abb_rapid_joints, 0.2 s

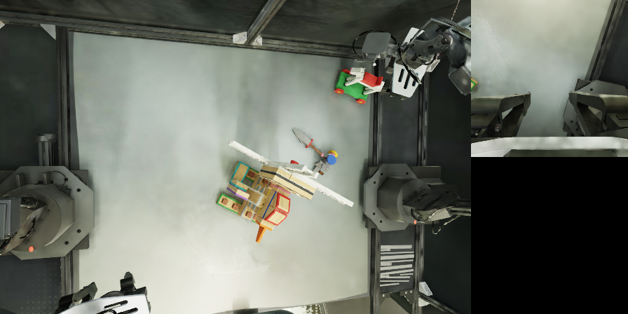R joints -61 9 9 -11 84 -39, 319 -339 133, -10 -24 -96, -95 31 2, 44. L joints -32 -31 34 0 85 48, -96 296 203, -4 -4 -100, -22 97 -3, 49. Camera 144 198 711, -3 -24 -97, 1 -97 24
T_ROB_R: MoveAbsJ [-61.3,9.0,9.0,-10.9,84.0,-39.0], vmax, fine, tool0;
T_ROB_R: g_MoveTo 44.1;
T_ROB_L: MoveAbsJ [-32.3,-31.0,34.3,0.5,85.4,47.6], vmax, fine, tool0;
T_ROB_L: g_MoveTo 49.5;

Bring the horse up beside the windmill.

T_ROB_R: MoveAbsJ [-62.0,8.9,9.0,-11.5,83.8,-38.6], vmax, fine, tool0;
T_ROB_R: g_MoveTo 45.1;
T_ROB_L: MoveAbsJ [-31.8,-30.0,34.6,-0.6,85.1,47.7], vmax, fine, tool0;
T_ROB_L: g_MoveTo 50.0;
